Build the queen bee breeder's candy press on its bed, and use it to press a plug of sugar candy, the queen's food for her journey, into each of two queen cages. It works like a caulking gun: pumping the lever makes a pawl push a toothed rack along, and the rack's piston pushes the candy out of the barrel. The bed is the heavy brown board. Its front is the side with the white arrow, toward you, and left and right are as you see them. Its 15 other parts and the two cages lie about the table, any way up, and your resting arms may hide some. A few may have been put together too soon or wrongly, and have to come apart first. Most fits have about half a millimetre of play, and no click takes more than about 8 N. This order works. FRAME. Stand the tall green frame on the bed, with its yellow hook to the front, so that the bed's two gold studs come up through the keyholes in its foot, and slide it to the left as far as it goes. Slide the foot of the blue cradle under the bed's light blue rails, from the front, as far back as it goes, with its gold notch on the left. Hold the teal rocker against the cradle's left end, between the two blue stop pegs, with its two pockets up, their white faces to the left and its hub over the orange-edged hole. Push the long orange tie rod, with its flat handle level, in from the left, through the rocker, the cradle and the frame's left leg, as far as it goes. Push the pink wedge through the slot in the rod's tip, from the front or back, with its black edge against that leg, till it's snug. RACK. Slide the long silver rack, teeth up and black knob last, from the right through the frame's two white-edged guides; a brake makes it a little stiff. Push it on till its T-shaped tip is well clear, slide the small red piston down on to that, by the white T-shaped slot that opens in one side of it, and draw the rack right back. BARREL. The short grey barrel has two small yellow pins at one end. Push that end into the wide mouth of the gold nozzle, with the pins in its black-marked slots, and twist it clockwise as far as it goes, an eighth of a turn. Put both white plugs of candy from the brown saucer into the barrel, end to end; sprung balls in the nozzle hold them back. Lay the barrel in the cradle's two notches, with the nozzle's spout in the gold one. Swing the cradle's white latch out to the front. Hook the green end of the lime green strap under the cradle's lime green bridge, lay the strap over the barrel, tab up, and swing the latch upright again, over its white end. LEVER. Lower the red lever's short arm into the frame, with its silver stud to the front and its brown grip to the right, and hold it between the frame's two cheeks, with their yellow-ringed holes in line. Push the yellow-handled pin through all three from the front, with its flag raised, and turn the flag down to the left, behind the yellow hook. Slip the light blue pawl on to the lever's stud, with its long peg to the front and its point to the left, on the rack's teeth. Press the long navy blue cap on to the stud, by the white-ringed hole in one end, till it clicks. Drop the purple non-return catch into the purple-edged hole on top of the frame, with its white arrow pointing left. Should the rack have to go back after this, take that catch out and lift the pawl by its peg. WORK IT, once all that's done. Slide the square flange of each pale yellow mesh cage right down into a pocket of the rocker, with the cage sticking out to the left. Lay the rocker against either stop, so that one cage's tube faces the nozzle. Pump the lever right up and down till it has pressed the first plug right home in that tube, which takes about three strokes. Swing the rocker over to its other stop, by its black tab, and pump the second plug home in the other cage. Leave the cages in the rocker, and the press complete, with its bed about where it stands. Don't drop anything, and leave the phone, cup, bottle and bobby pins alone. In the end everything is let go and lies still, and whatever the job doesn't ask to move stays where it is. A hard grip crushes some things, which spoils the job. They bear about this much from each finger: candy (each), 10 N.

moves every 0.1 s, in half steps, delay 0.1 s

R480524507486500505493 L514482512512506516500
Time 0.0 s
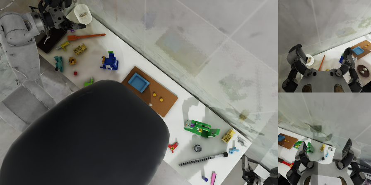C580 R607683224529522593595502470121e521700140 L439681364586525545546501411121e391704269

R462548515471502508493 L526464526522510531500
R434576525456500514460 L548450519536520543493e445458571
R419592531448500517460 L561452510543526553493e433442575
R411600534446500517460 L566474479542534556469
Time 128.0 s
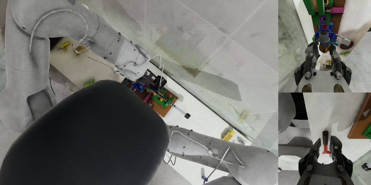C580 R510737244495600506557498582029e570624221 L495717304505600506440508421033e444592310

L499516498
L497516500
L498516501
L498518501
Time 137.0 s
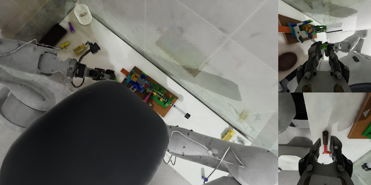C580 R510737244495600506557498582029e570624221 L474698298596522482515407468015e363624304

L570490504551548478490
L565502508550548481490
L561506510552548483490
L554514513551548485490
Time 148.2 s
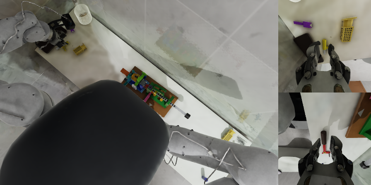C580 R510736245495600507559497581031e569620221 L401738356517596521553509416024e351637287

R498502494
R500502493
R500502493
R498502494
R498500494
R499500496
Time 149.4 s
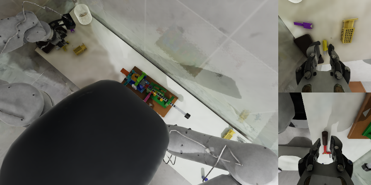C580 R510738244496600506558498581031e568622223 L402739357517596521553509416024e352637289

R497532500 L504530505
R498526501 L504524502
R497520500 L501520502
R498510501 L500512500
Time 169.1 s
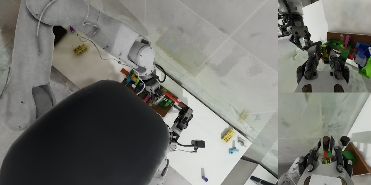C580 R552710268560503580500600496030e488698143 L516712276530577444438560550016e439611325

hold
L498500497
L498498497
L498498497
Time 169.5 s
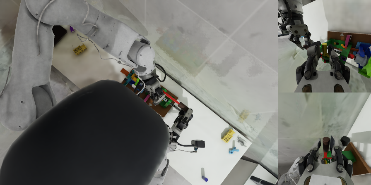C580 R552710268560503580500600496030e488697143 L517712276531577444438561549022e438611325

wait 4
R488498484 L493484510
R474498467 L485468523
R480498445 L467462546
R495498432 L450464558
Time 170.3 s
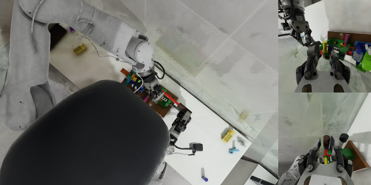C580 R549709264560503580500600496030e487693139 L514708279531576443438561549022e434609325

R542498418 L427484577507492510500
R579500411 L411502589511484519500
R599504422501506519493 L404514593516476526500e411496500
R599514436505510541493e514482482 L404518593520472528500e414502497
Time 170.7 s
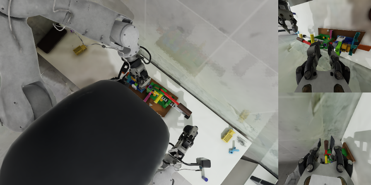C580 R559710248560505580495600497029e491684128 L498706295527582450429552547022e419604325

R594516449510518555494e500502503 L405520588520470528500
R595518454512524561500 L403522587523468528500
R589514463514528561500 L403524587524466527500
R590510465515532558500 L403524587526466526500
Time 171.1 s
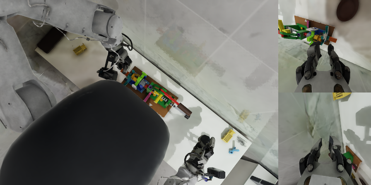C580 R577716238563528572453588507022e492685129 L478711313517593469411528535021e404604323

R581504469516536557500 L403526587526464523504e441510486
R578498471515540556500 L401526586528464522500e445512488
R567492474516544553500 L402528583528464519500
R561486476516548550500 L402530583527464517500
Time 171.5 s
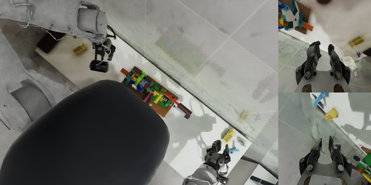C580 R592720231563551559424557531022e493698142 L458716332506599492401507514024e394605320

R550492477515550548500 L401532581528462515500e472502488
R544494478515552546500 L402532583529462513500e483498490
R538504480514556544500 L397532586532464514500
R537512483513558542500 L399534585533464511500
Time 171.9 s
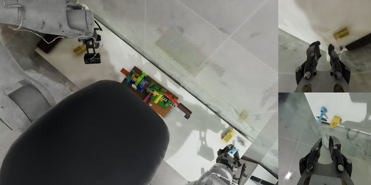C580 R601721225559570540427525564022e501711163 L438723349495599514401497487024e388606318

R535526490512556538500 L401538581530466508500e495512504
R534534493511554532500 L401540581530468508500e509506509
R523538501508540524500 L400540580524478510500
R515540504503528518500e552494453 L408544571515484504500
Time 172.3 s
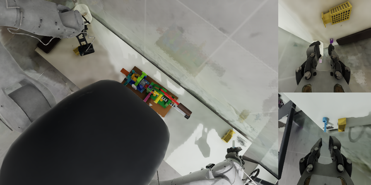C580 R607727222552582524455503589022e511715177 L419730367485593533407498464024e385610319

R507524500499514508500e562484411 L433540553507490503500
R501510492492500503500e533488447 L452534537e512516513
R497504500 L478518518e514504509
R499502496e493502507 L489504508
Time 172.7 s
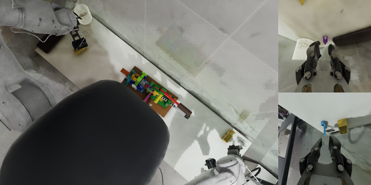C580 R609731223550585520464499593022e521712166 L407737376482591536409498459024e385615321

R497502500e482508520
Re484508522
Re484508522
Re484508522
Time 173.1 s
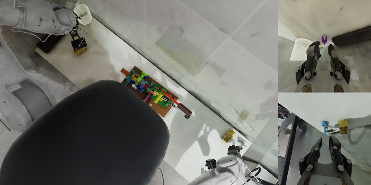C580 R609731222549585519464500593022e522712165 L407738376481591536409498459024e385615321

Re482508523
Re482508523
Re482508523
Re480508524
R506512501
R512522503499498498500
R514526505
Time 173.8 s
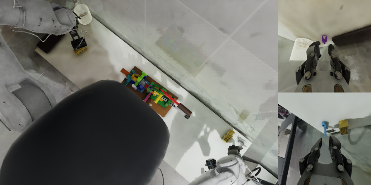C580 R609732222550585519464500593022e522712164 L407738377481591537409498459024e386615321

R511524505
R509518506e513494483
R508512504e515492479
R506506498
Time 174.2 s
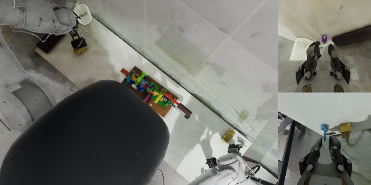C580 R611737224549585519463500593022e523711163 L406738377481591537409498459024e386615321

R502504499
R501502502502500499478
R501502502502500499478
R502500499500502500490
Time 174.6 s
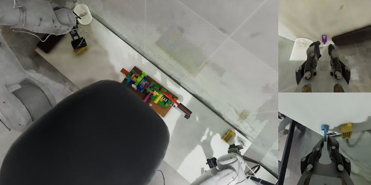C580 R612737224550584520463500593009e524711162 L406738377481591537409498459024e386615321

R500500497500502500494
R500500500500500500494
R500500500500500500494
R500476500500498500494
R500452500500494500494
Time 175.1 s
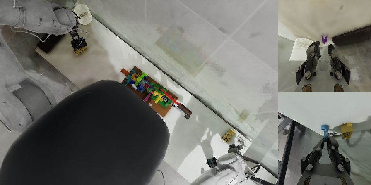C580 R611737224549585519463500593007e524710161 L406738377481591537409498459024e386615321

R483434510503468490494
R460434519506446484494e496468419
R432456522505440477494e471458398
R419470524502436472494
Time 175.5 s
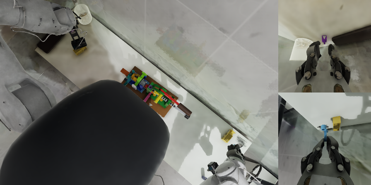C580 R605725228548580536439501579007e524707153 L406738377481591537409498459024e386615321

R403494533503436473494
R406502538507438468494
R399516538505442467494
R392522541507444465494
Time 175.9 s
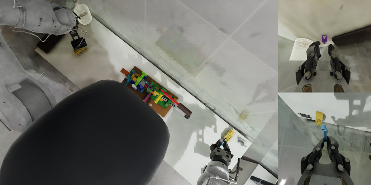C580 R588722236544566561412518544007e512698137 L406738377481591537409498459024e386615321

R383524542509448464494
R378522539508452463494
R372514538509454464494
R372502538512456462494
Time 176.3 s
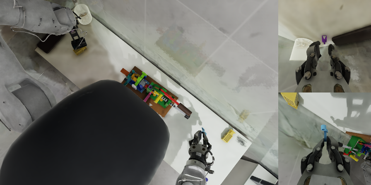C580 R565725245535549580411544513007e503687127 L406738377481591537409498459024e386615321

R374494537512460459494
R372490538514462458494
R373486542516464454494
R375488545518466453494
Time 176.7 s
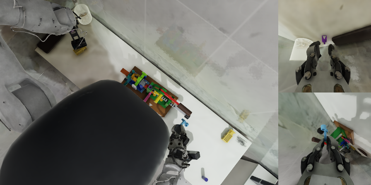C580 R541722253525530592430571496007e504681123 L406738377481591537409498459024e386615321

R381490551521468448494
R388492556525468442494
R402498556526472444494e485558545
R415500553528478446494e477558554
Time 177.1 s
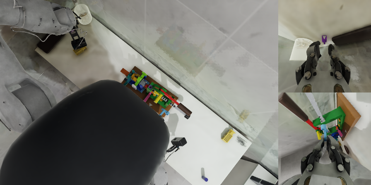C580 R518720263510507599466594497007e506687127 L406738377481591537409498459024e386615321

R445500547522486459494
R468498541517490473494
R488494541511496485494
R497494544
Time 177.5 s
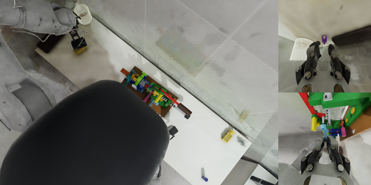C580 R507720272500491600492599509007e503696135 L406738377481591537409498459024e386615321

R500494527
R500494510
hold
hold
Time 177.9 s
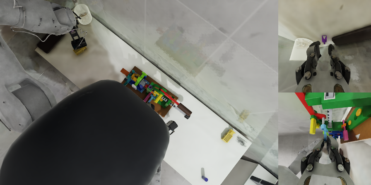C580 R507719277500490600493599510007e502699139 L406738377481591537409498459024e386615321

hold
R497496502497502502494
R497496502495504504494
R497494502495506504494
R497498502492506503494
R498498501495504504494
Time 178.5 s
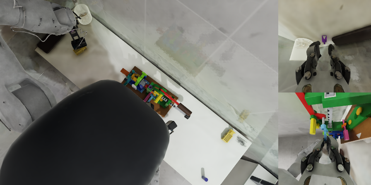C580 R507719277503494600492599507007e501699139 L406738377481591537409498459024e386615321

hold
R504500502
R506500505
R509500509
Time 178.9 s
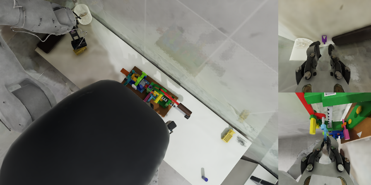C580 R507719277504495600491599505007e500698139 L406738377481591537409498459024e386615321

R510500510
R510500510
R511500509
R511500512
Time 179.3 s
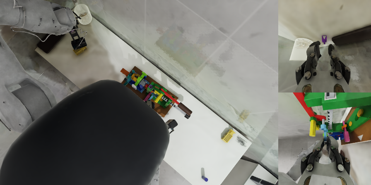C580 R508719279504495600491599506007e500700140 L406738377481591537409498459024e386615321

R514502512
R514500512
R514500512
R510500507
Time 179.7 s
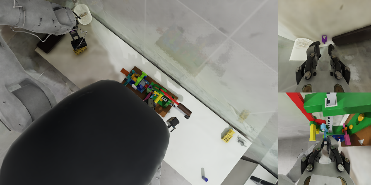C580 R510719282504495600491599505007e501701142 L406738377481591537409498459024e386615321

R505500504
hold
hold
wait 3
R503500500500500500514
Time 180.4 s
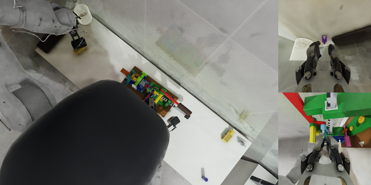C580 R511719282504495600491599505007e501702143 L406738377481591537409498459024e386615321

R502500499500500500506
hold
hold
hold
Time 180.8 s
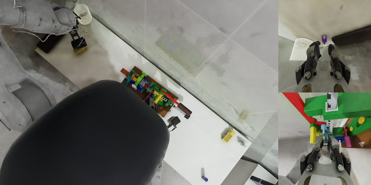C580 R511718282504495600491599505013e501701143 L406738377481591537409498459024e386615321

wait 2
R500502480
R499502461
R511508443491492494500
R523510432481484491500
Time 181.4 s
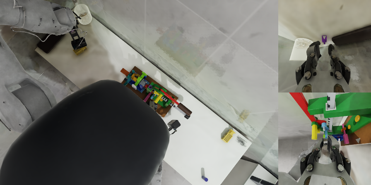C580 R511719277503496600491600504013e504698138 L406738377481591537409498459024e386615321

R562514428469474481500
R586518428459464473500
R610500438457462467500
R612488447455464465500e624428485
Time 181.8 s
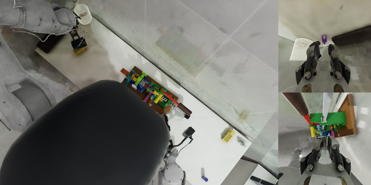C580 R524723263483522596505598479013e523686128 L406738377481591537409498459024e386615321

R612468457454464464500e621430504
R612454464452466463500
R600438478452466461500
R586434485451466459500
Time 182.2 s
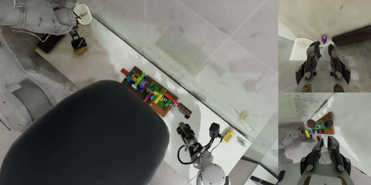C580 R545717253469560574535580451013e550668130 L406738377481591537409498459024e386615321

R561440486450470457506
R543446484448472459506
R517464476444474459506
R507480468441478456500
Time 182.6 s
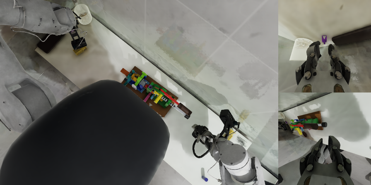C580 R555707248477589539564544437018e572637147 L406738377481591537409498459024e386615321

R492508454443486465500
R486528443445494471500
R509540430458522500500e493456552
R533542422474548526500e493498480
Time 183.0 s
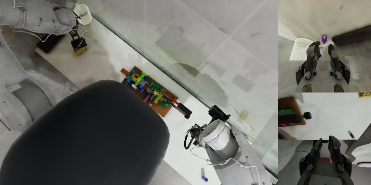C580 R554708238495600500572503431020e575612168 L406738377481591537409498459024e386615321

R553540420482564530506
R544536424486566532506
R538534426491568531500
R536532427492568530500e481526432
